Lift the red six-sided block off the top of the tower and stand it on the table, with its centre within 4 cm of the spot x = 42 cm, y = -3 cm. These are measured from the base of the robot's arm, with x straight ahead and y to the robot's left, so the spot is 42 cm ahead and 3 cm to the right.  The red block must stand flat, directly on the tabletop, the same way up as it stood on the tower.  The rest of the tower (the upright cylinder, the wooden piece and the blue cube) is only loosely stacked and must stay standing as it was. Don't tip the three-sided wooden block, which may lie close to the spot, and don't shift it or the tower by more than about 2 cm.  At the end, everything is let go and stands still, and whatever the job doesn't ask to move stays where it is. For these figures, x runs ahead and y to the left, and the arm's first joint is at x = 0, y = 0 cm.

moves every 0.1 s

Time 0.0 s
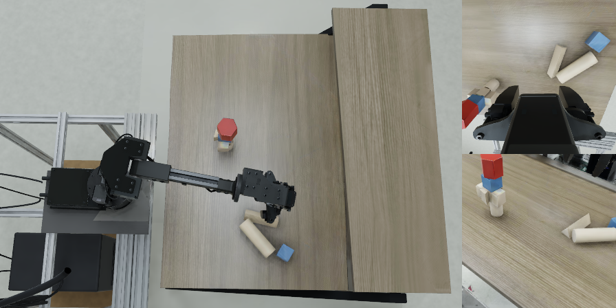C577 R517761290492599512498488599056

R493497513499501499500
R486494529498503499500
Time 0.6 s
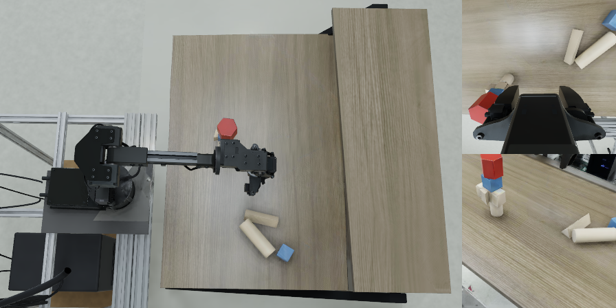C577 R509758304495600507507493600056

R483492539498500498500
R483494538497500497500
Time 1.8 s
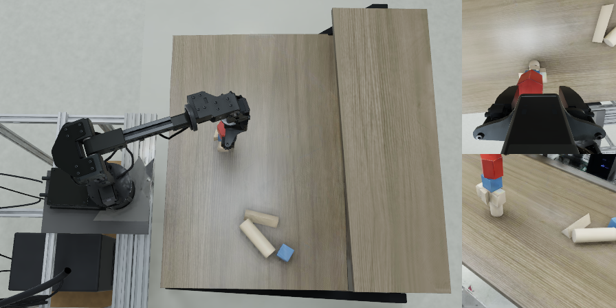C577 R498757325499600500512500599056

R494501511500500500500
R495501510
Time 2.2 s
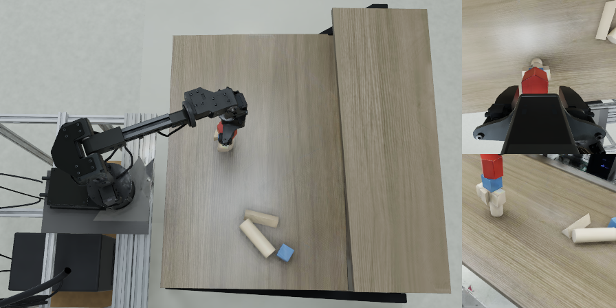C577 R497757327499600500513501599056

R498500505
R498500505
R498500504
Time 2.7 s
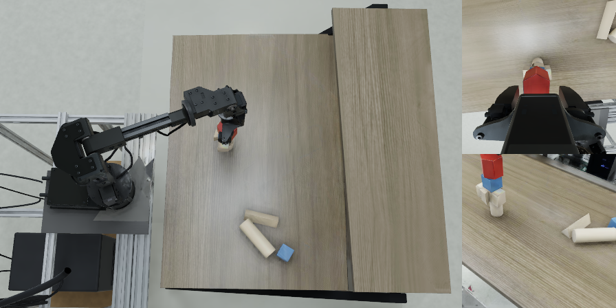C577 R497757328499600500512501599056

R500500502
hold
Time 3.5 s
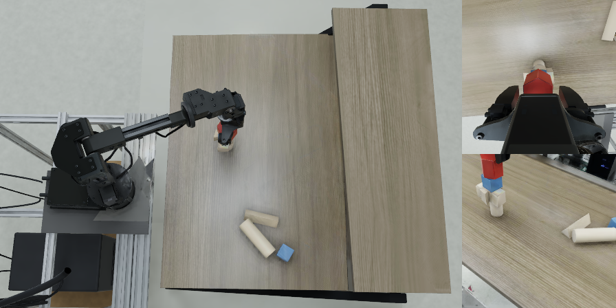C577 R497762328501600500512500599056

R499513499
R499512500
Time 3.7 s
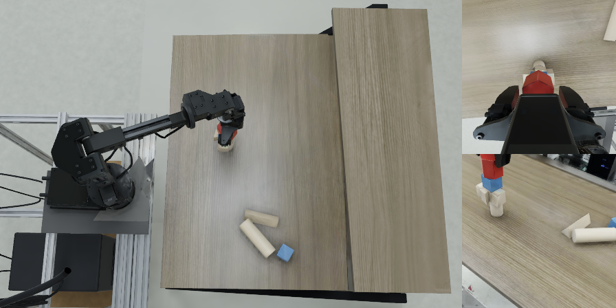C577 R497764328501600500512499599056

R499511500
R499510500
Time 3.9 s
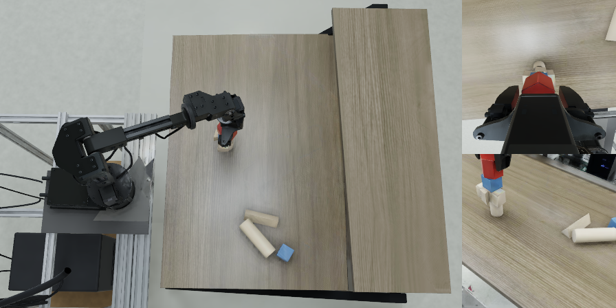C577 R497765329501600500512500599056

R499510499
R499508500
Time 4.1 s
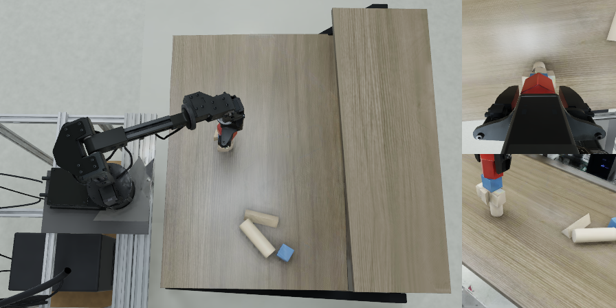C577 R497767328501600500512500599056

R500506500
R500506500
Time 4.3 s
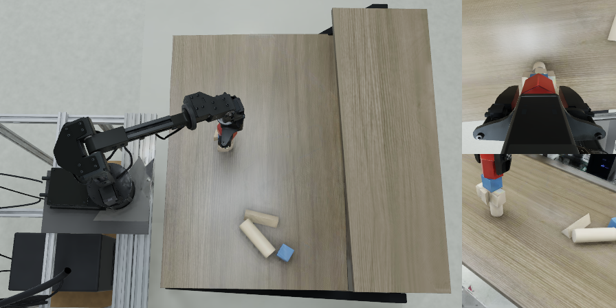C577 R497767329501600500512500599056

R499505500499500501494
R499503499499500501494
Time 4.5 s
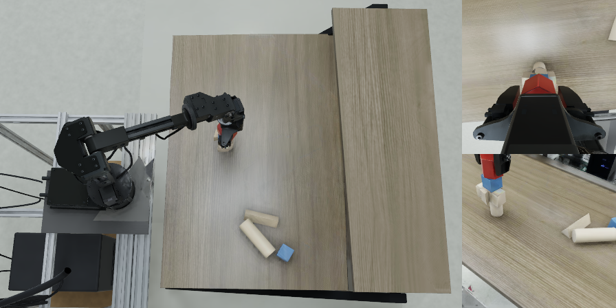C577 R497768329501600500512500599052

R500502500500499501488
R500502499500500501488
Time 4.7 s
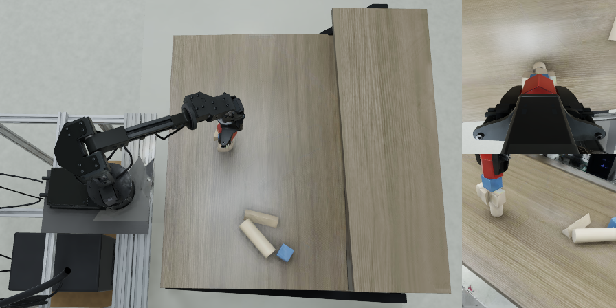C577 R497768329501600500512500599044

R500503499499500501488
R500503499499500501488
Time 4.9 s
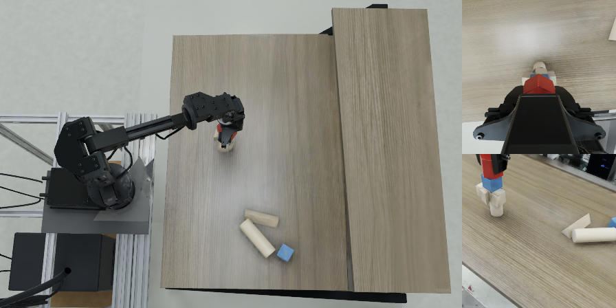C577 R497768329501600500512500599040

R500502499500500500488
R500502499500500500494
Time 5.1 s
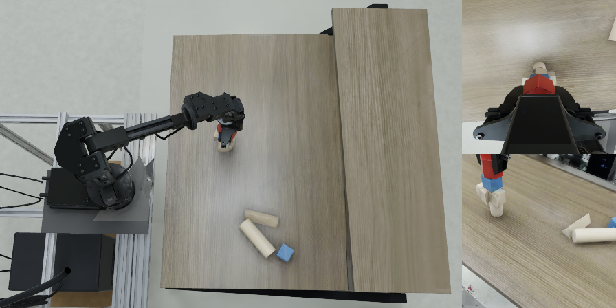C577 R497768329501600500512500599040

R499502500500500501494
R500501500500500500494
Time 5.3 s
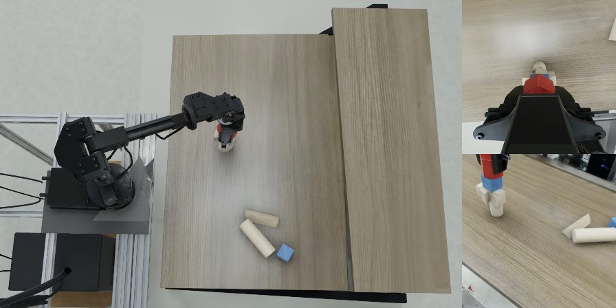C577 R497768329501600500512500599040

R500501500500500500504
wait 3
R500489500
R500476500
R510478489
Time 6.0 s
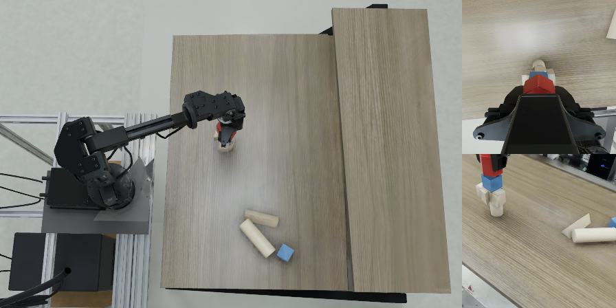C577 R497765329500600500511500599040

R521483479500498499500
R524487474
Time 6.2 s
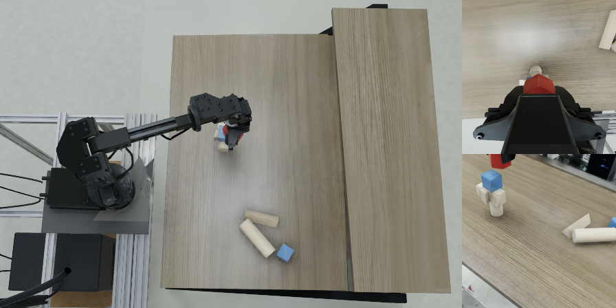C577 R501762325501600500509500600040

R525494472500501500500
R526497471500500500500
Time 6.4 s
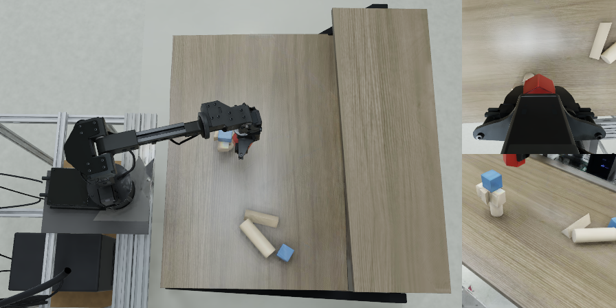C577 R507762320502600500507500600040

R525498472
R525501472500500501500
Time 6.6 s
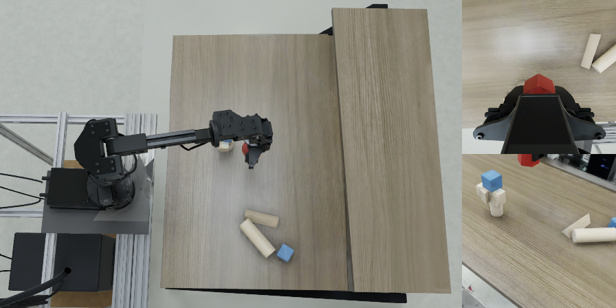C577 R512762315502600500507500600040

R525505472
R524506472500500501500
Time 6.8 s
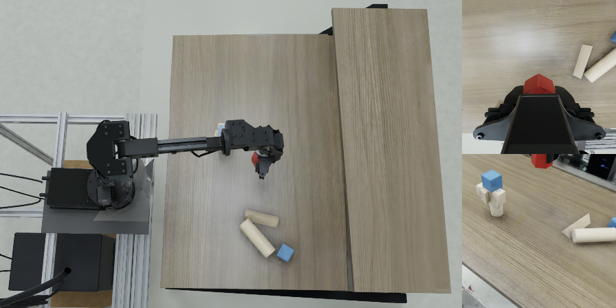C577 R517764310501600500505500600040

R522509472
R523511474500500500500
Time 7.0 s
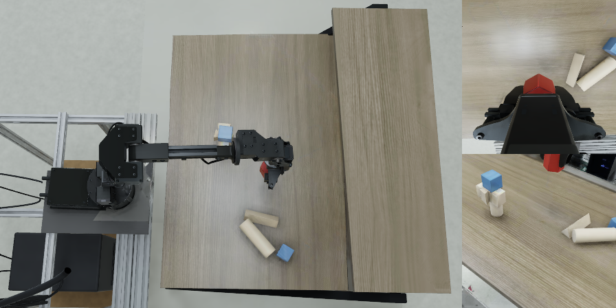C577 R521766305500600499504501600040

R521512475
R520516476500499500500
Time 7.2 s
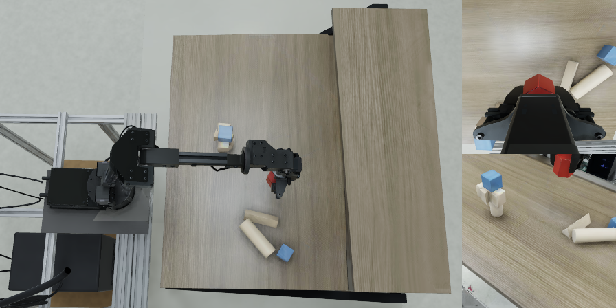C577 R525769301499600499503501600040

R520520477
R519521479500499499500
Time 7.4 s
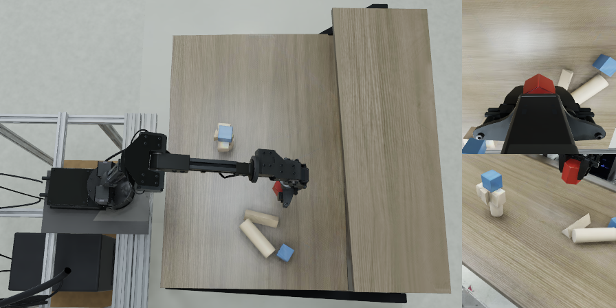C577 R528774297499600499502501600040

R516525482
R513527485
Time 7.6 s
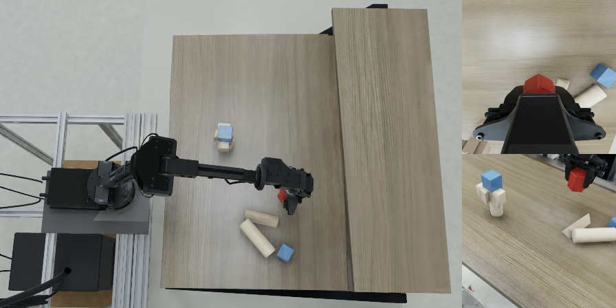C577 R531780294499600499501501600040

R511526488
R508513491
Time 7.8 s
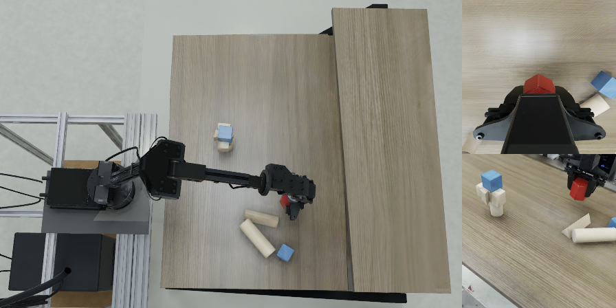C577 R533786292498600499501501600040

R505511495
R505511496
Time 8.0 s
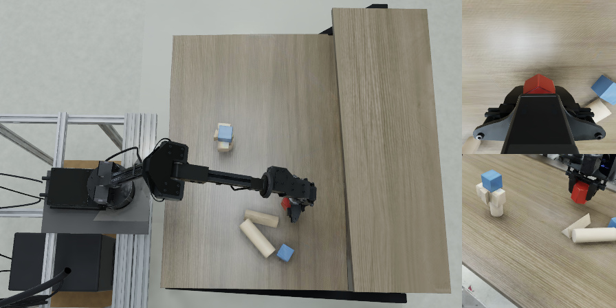C577 R534788292499600499501501600040

R504510496
R502509497
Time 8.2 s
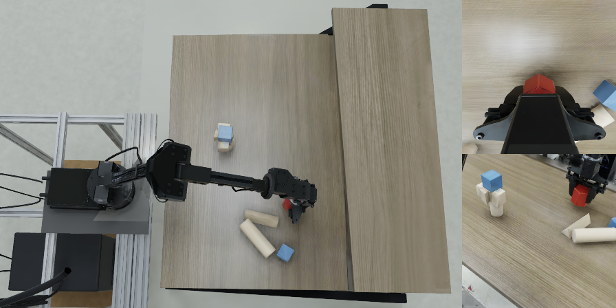C577 R534791291500600499501501600040

R502506497
R502505498
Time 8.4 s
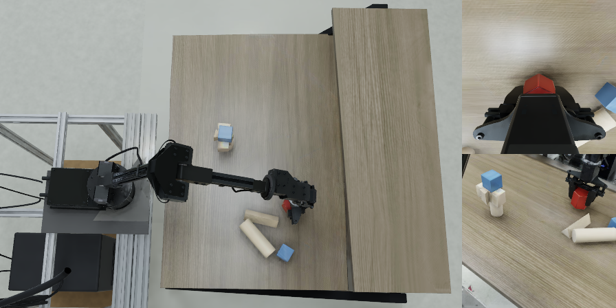C577 R535793291500600499501501600040

R502504497
R503503497
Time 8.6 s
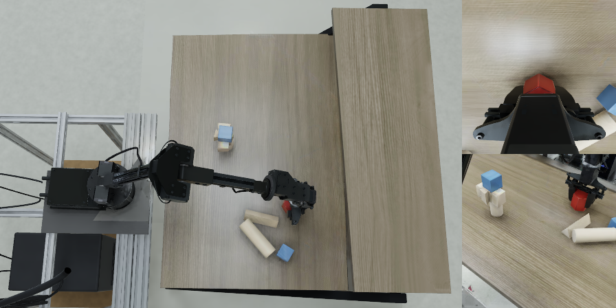C577 R535794291500600499501501600040

R502503498
R502503497
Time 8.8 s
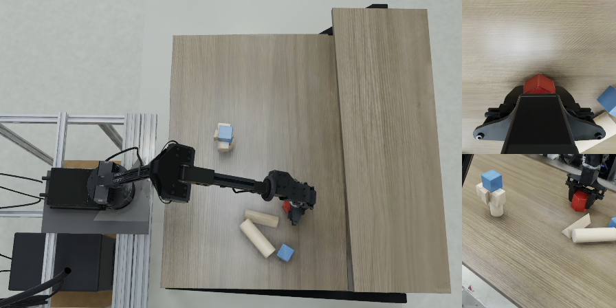C577 R535795291500600499501501600040

R502501498
R502500498
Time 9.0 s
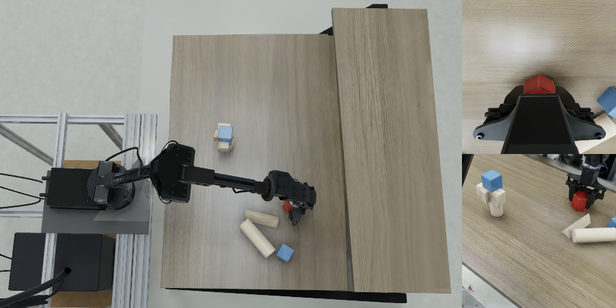C577 R535795291501600499501501600040

R501500498
R501500498
R502500498
R501499497
R501500498
hold
R500501498
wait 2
R500500499500501500517
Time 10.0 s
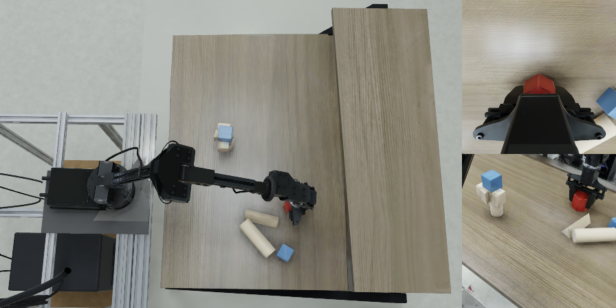C577 R535795291501600499501501600043

R500500500500501500517
R500499500500500501510
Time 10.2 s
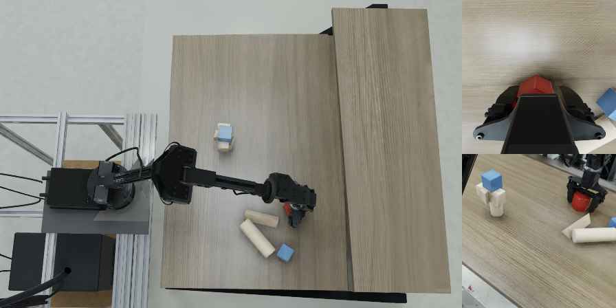C577 R535796290500600499502501600055

R501497501
R500497502
R500498502
R500484502
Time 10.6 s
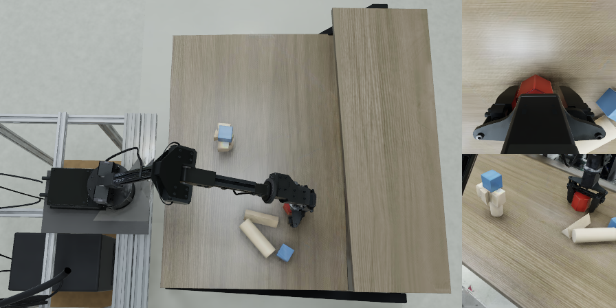C577 R535796290499600499502501600055

R500468501
R501453500
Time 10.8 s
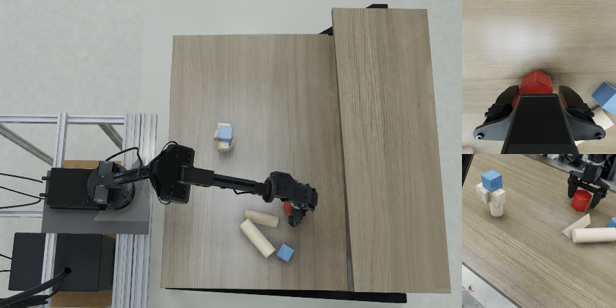C577 R535790290498600499502501600055

R502443500
R502463501
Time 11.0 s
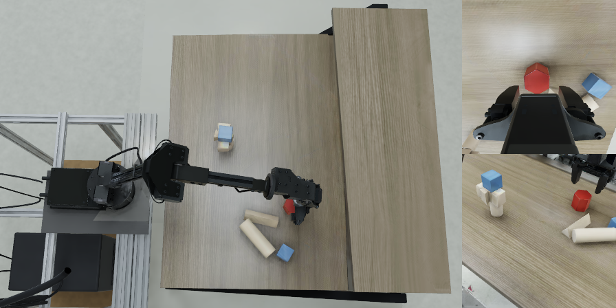C577 R535779290500600499502501600055

R502486501
R499497501
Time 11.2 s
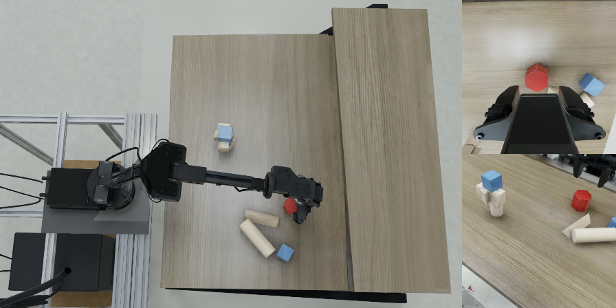C577 R536777290501600499502501600055

hold
R499498501
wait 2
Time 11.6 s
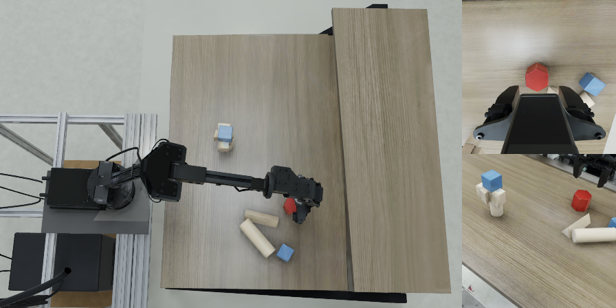C577 R535777290501600499502501600055

hold
hold
